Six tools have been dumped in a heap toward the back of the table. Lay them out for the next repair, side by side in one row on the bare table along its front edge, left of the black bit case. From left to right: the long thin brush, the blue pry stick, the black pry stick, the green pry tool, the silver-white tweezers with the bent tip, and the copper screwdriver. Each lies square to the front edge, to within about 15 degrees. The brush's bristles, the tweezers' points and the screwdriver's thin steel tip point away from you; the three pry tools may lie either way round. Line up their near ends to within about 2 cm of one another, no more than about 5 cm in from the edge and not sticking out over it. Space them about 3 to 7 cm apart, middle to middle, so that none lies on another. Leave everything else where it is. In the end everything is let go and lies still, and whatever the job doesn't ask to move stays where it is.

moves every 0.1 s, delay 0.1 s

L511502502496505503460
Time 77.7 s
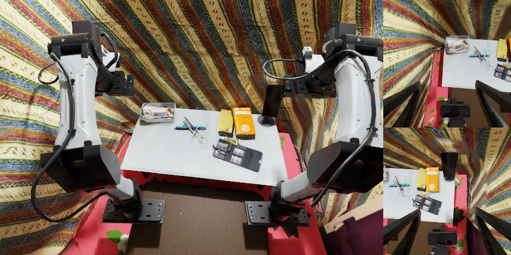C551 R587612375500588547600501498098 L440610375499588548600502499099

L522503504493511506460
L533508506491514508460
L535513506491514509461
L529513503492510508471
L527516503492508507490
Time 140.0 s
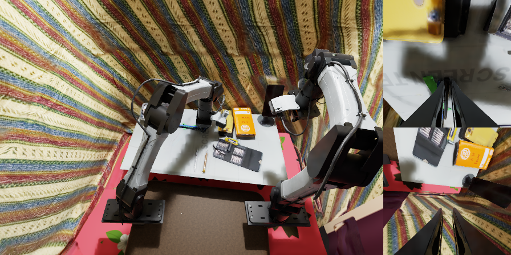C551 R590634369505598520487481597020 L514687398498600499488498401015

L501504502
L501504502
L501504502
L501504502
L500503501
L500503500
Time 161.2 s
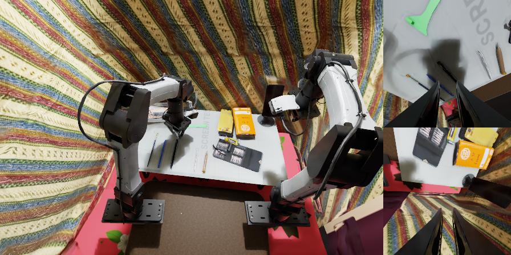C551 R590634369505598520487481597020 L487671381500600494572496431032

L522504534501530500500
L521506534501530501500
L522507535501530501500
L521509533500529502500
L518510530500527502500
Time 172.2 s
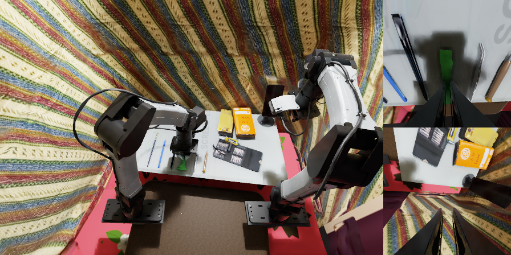C551 R590634369505598520487481597021 L494685360499600497599501484011

L502497502
L502496501
L502496501
L501496501
L500496502
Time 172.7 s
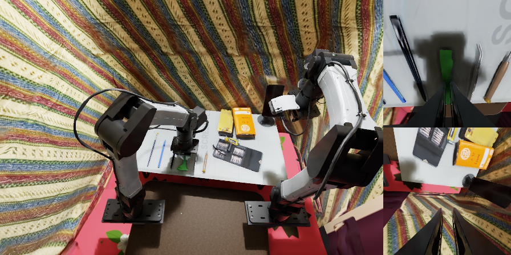C551 R590634369505598520487481597021 L494686360499600498599501484011

L500496502
L500496502
L501496502
L501496501
L501497501
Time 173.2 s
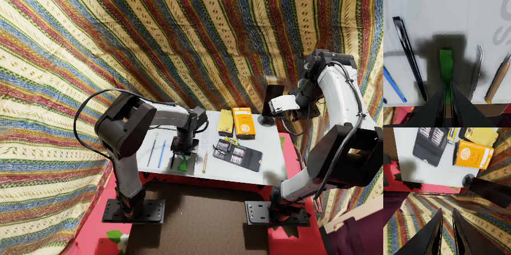C551 R590634369505598520487481597021 L494686360498600499599502485011

L501497501
hold
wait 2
L500503500
L500506500
L500506500500500499514
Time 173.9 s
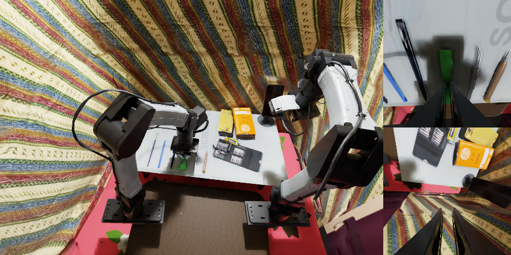C551 R590634369505598520487481597021 L494685360499600500599501485011

L500505500500500499513
L500504499499500500508
L499503499
L499491499
L499480499
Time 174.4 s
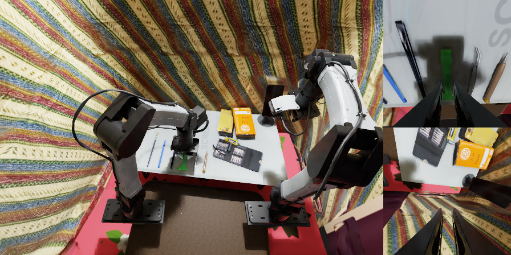C551 R590634369505598520487481597021 L494685361499600500599501485023

L504473499500500500495
L508472499500500499495
L520482495499499500490
L529491492498498501491
L525498492497497502493
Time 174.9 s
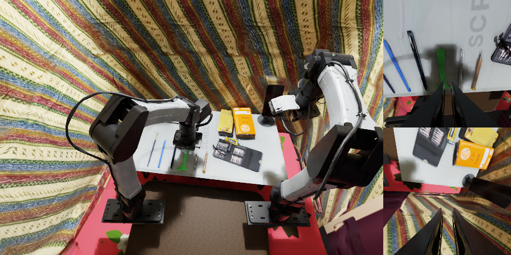C551 R590634369505598520487481597021 L499675361501600502599499484013

L522510494497497502495
L516518494496496503495
L517519495497497503500
L517516498498498501500
L513515502
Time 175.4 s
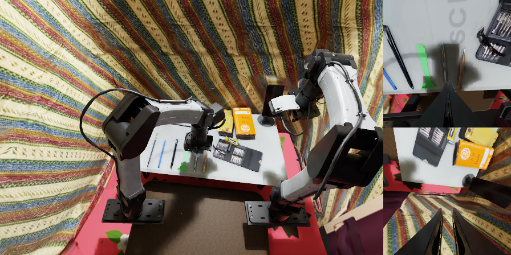C551 R590634369505598520487481597021 L507677358499600500599501484000

L507516504
L505517503
L503517502
L501519500
L499521498
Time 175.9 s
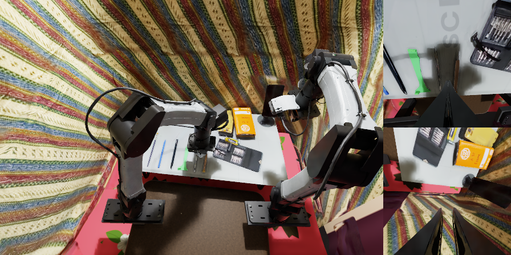C551 R590634369505598520487481597021 L510679359501600502599500485000

L498521498498499502500
L498519498498499502500
L499518498
L498516498
L498514497
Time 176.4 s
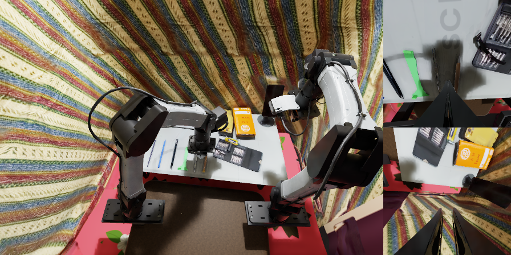C551 R590634369505598520487481597021 L511682359501600502599499486000

L497513497498500502500
L498513497498500502500
L497513497497500502500
L497512497497500502500
L498510497498500502500
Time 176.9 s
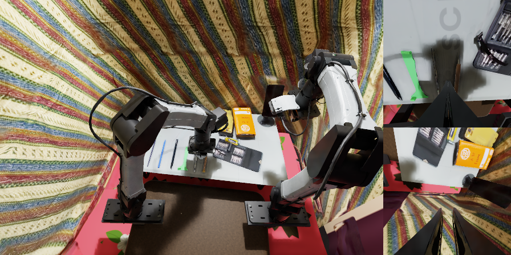C551 R590634369505598520487481597021 L510683359500600501599500486000

L499506498
L500502500
hold
hold
hold
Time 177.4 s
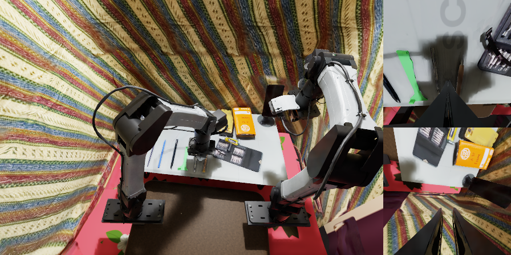C551 R590634369505598520487481597021 L510685359499600500599501486000

L496501500
L494501501
L494500501
L494498501
L493498503
L493497503
L493495504
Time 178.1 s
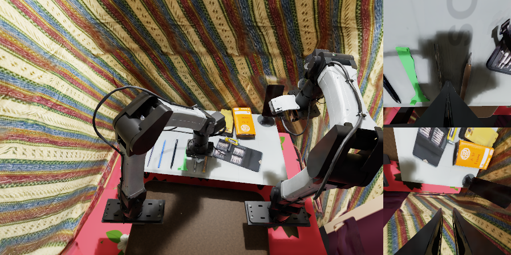C551 R590634369505598520487481597021 L508687358498600499599502486000

L492495504
L492495504
L493494503
L495494502
L495494502
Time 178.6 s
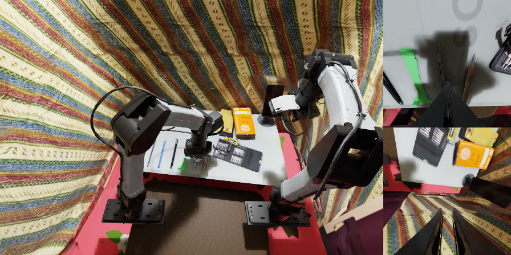C551 R590634369505598520487481597021 L507687358499600499599501486000

L495494502
L495495502
L497494502
L499495502
L500496501
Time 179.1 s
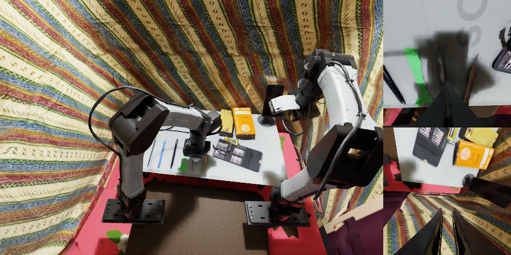C551 R590634369505598520487481597021 L506686358499600499599501486000

L500497501
hold
hold
hold
hold
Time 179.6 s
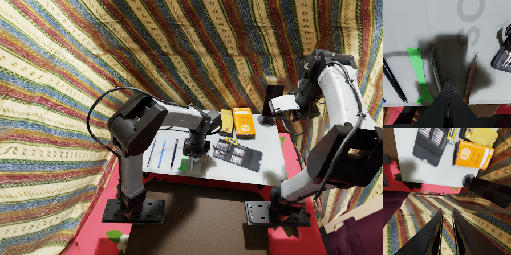C551 R590634369505598520487481597021 L505686358499600499599501486000

hold
L501496501500500499509
L501492501500500499509
L501490503500499499526
L501489505500499499520
L501492506500499499528
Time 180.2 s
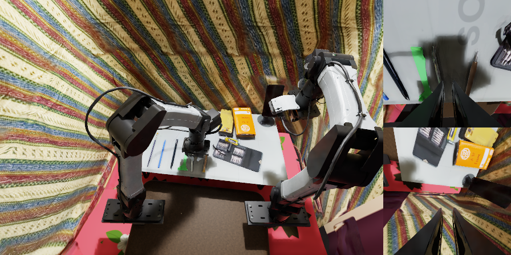C551 R590634369505598520487481597021 L505684358499600499599501486023

L500495506500499500519
L500499504500500500510
L502501503
L502505502
L502508502
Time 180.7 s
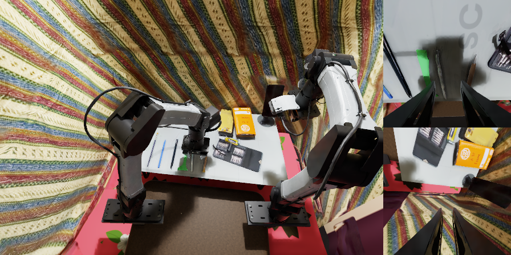C551 R590634369505598520487481597021 L505683360499600499599501487047

L502508502
L502510502
L501512501
L500513500
L499514499
L499513499
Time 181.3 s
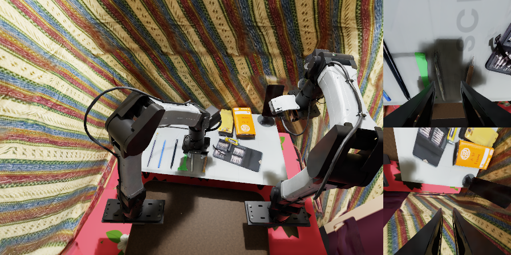C551 R590634369505598520487481597021 L505683361500600501599500487047

L499512499
L499512499
L498512499
L498512498
L498510498
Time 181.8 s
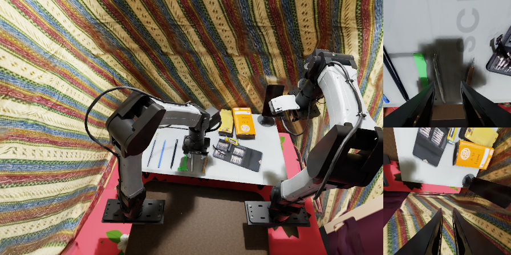C551 R590634369505598520487481597021 L505684361500600501599500487047

L499505499
hold
hold
hold
hold
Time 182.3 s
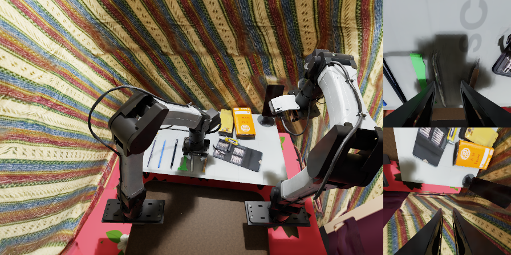C551 R590634369505598520487481597021 L505686360499600500599501487047

L500500500500500500495
L500500500500500500495
L500500500500500500492
L500500500500500500495
hold
hold
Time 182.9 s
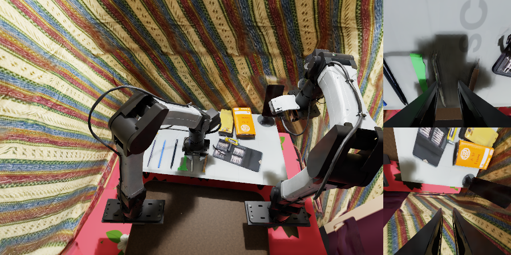C551 R590634369505598520487481597021 L505686360499600500599501487037

hold
hold
L500500500500500500495
L500500500500500500495
L500500500500500500494
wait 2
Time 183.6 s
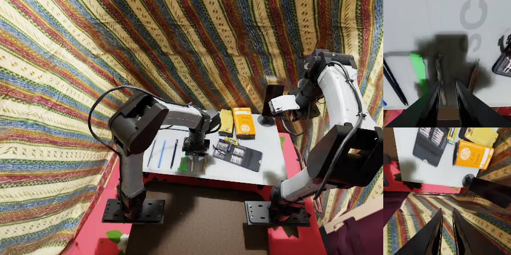C551 R590634369505598520487481597021 L505686360499600500599501487030

hold
hold
hold
L500500500500500500495
L500500500500500500495
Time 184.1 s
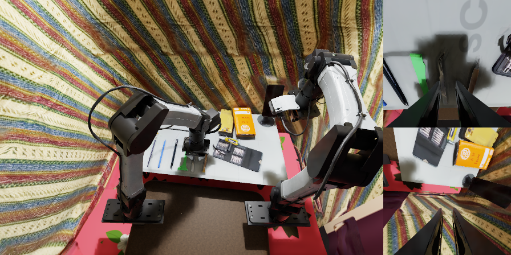C551 R590634369505598520487481597021 L505686360499600500599501487028

L500500500500500500494
hold
hold
hold
hold
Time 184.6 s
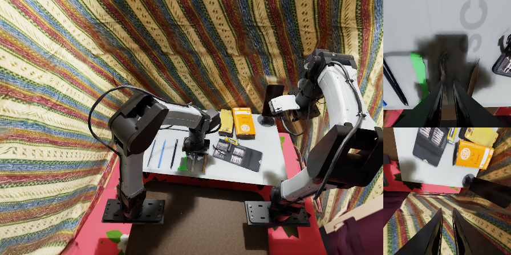C551 R590634369505598520487481597021 L505686360499600500599501487022

hold
L500500500500500500495
L500500500500500500495
L500500500500500500494
hold
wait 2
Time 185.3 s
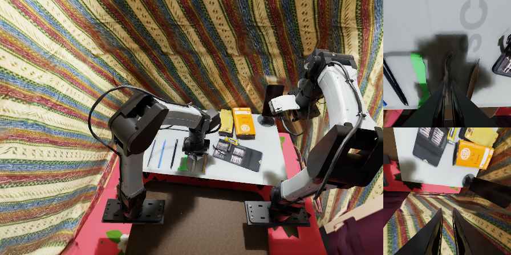C551 R590634369505598520487481597021 L505686360499600500599501487014

hold
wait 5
L500500500500500500513
L500499500500500500513
L500498500500500500507
L500496500
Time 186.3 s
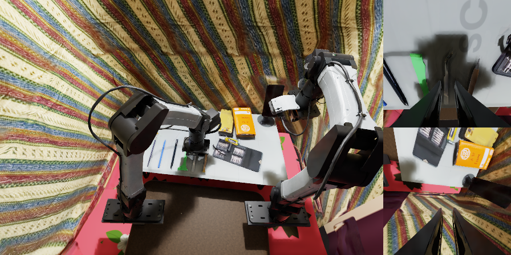C551 R590634369505598520487481597021 L505686360499600500599501487026

L500485500
L500473500
L501459501500500499519
L502449502501500498519
L501435501501500498510
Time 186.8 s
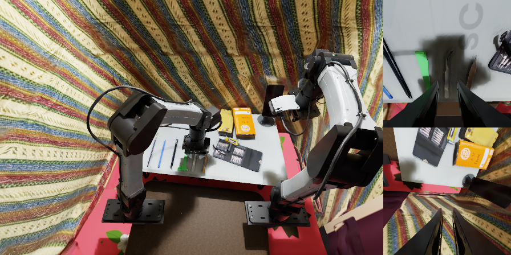C551 R590634369505598520487481597021 L505682360498600499599502487040

L498428497
L496434495
L493444492
L491460490497500502500
L491470490497500502500
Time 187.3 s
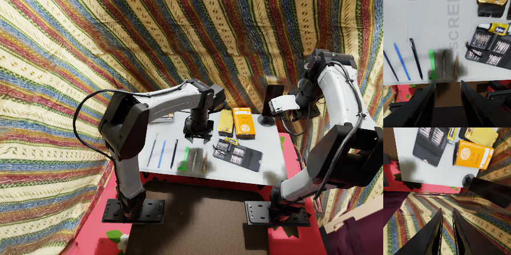C551 R590634369505598520487481597021 L507660363501600501599500487045

L493479492
L496484494
L498487496
L499488498
L501488499
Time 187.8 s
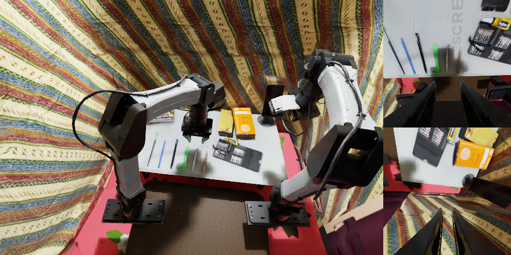C551 R590634369505598520487481597021 L505657361497600498599503486045

L501488499
L501489499
L500491499
L500495499
hold
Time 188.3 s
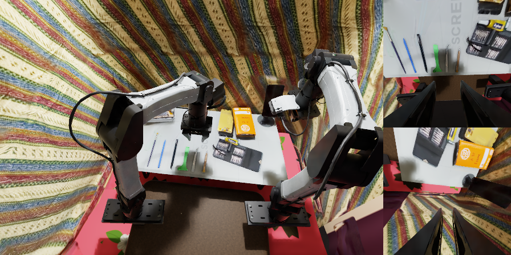C551 R590634369505598520487481597021 L505653361499600500599501486045

hold
hold
hold
hold
hold
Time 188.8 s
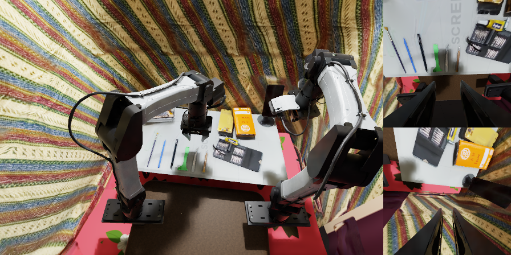C551 R590634369505598520487481597021 L505653360499600499599501486045

hold
hold
hold
hold
hold
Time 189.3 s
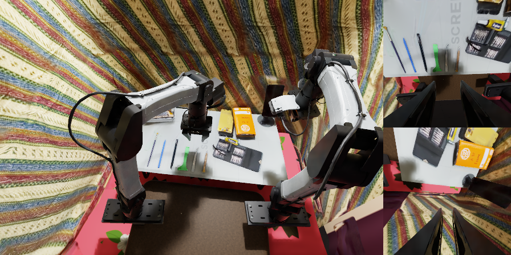C551 R590634369505598520487481597021 L505653360499600499599501487045

hold
hold
hold
hold
hold
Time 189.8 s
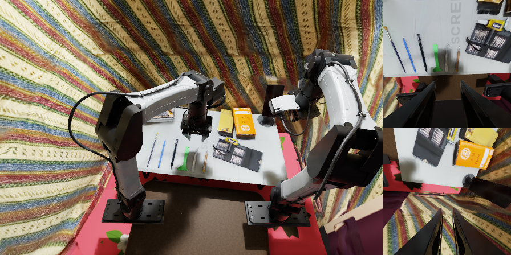C551 R590634369505598520487481597021 L505653360499600499599501487045

done
